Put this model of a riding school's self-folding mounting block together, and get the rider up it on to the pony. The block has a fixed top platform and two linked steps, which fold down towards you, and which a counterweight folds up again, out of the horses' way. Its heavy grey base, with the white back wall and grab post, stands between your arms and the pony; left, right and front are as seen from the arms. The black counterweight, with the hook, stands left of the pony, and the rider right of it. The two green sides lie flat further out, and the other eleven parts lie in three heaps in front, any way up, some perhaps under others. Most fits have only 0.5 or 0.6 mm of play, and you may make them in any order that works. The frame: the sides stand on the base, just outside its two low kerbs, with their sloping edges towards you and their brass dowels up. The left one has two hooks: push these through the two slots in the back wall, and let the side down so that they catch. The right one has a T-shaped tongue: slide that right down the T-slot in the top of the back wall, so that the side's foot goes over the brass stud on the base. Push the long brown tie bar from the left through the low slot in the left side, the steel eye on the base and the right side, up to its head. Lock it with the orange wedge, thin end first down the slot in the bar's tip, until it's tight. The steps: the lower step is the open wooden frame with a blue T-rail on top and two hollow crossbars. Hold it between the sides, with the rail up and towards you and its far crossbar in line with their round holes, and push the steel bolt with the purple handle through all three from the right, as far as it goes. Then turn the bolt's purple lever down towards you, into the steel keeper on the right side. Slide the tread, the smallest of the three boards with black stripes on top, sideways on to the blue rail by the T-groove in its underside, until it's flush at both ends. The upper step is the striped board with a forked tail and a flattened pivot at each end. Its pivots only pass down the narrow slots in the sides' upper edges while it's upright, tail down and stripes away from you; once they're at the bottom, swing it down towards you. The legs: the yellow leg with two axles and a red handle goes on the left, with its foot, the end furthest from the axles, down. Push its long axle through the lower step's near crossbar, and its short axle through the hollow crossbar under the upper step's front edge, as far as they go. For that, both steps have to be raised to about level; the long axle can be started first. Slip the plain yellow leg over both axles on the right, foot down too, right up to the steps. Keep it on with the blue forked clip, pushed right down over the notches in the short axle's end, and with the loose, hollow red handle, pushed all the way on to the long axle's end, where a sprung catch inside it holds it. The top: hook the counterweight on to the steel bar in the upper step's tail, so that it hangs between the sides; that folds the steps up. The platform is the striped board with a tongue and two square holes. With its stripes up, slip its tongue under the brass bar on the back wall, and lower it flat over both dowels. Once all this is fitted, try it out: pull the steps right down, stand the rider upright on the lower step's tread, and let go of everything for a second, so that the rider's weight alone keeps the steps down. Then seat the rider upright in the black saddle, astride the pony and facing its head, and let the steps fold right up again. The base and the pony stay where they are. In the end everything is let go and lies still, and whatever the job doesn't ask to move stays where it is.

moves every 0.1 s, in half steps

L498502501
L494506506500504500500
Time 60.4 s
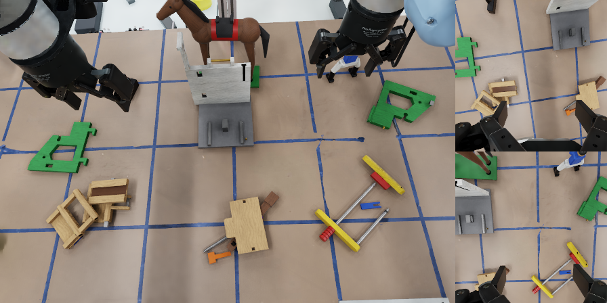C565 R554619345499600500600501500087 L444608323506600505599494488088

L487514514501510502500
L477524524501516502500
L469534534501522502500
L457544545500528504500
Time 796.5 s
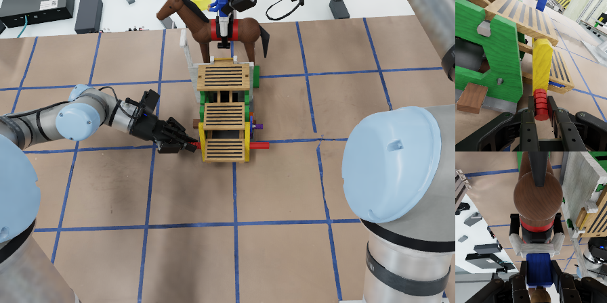C565 R495626408430572505493500400035 L473683339586545477497458409020

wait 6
R498502501
R498504501
R500504500
R500504500
R500506500
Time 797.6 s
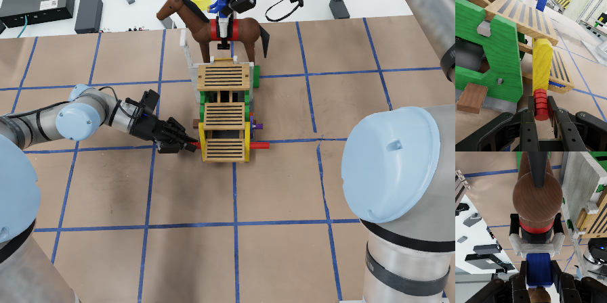C565 R495627407431572505493500400035 L473683339586545477497458409020

R500506500
R500506500
R500506500
R500506500
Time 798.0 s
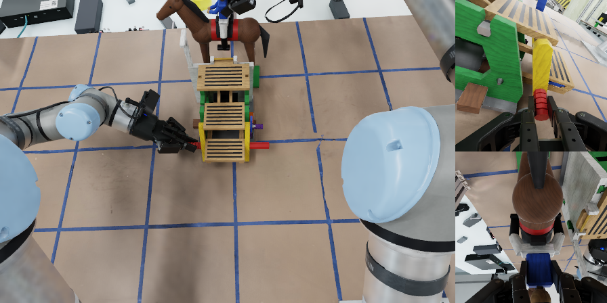C565 R495628407431572505493500400035 L473683339586545477497458409020

R500504500
R500504500
hold
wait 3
R500502500500500500530 L502494499
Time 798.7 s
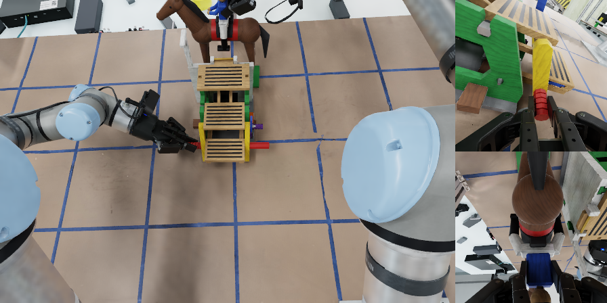C565 R495628407430572505493500400035 L473683339586545477497458409020

R500502500500500500530 L503486501
R500500500500500500530 L501478502
R500500500500500500530 L502472503
R509492500500500500522 L501470506
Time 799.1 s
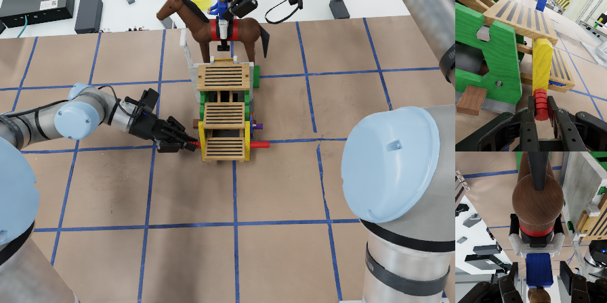C565 R495628407430572505493500400061 L473681339586545477497458409020

R517484497500500500507 L501472506
R521478497 L501474506
R529468498 L501478506
R531462498 L500480509
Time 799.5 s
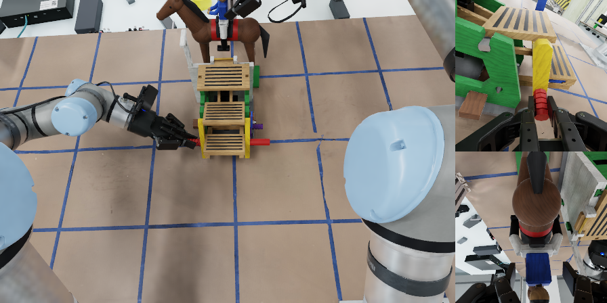C565 R497627407431572505493500400064 L473678339586545477497458409020

R534458499 L500480509
R536458498 L500482509
R527466499 L501486506
R527466499 L500482509
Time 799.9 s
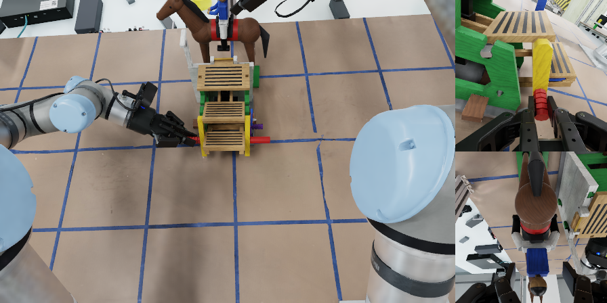C565 R501623407431572505493500400064 L473677340586545476497458409020

R527466499 L501480511
R521472497 L502476515
R515478498 L501474518
R511484499 L502480515
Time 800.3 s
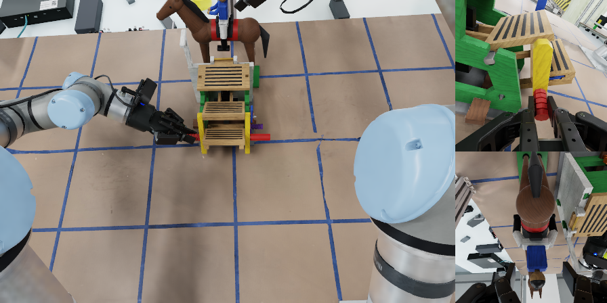C565 R503621407431572505493500400064 L473674341586545476497458409020

R506488499 L500480516
R504490500 L500482516
R503490501 L500484516
R503492501 L501484518
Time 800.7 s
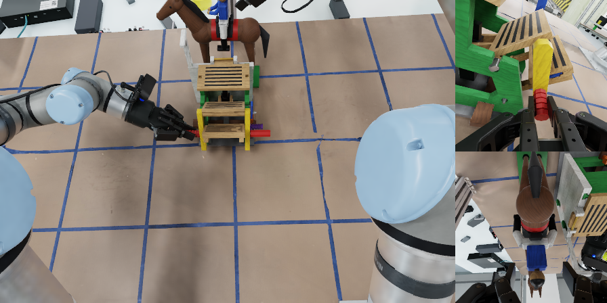C565 R503621407431572505493500400064 L473672343586545476497458409020

R503492501 L500486516
R503492501 L500486516
R503494501 L501490513
R502494499 L502492512
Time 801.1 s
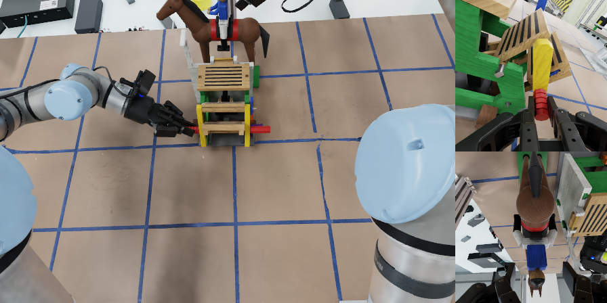C565 R503620407431572505493500400064 L473671345586545477497458409020

R502494499 L501492511
R502494499 L501494511
R502494499 L501494511
R502494499 L500494509
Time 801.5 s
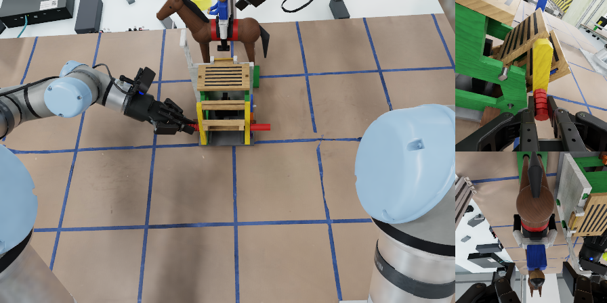C565 R503620407431572505493500400064 L473670346586545477497458409020

R503494501 L500496509
R501496502 L500496509
R501496502 L500496509
L502496508
